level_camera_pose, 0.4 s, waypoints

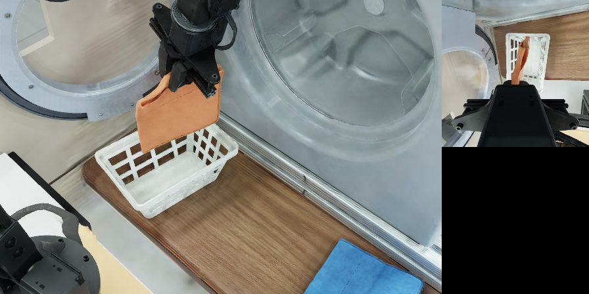R -44 388 443, -20 95 26, 59 32 -74, 9. Camera 582, 0 75 66, 100 0 0
R489597361480595526559532426009

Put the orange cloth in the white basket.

R489613358479594526559533427000
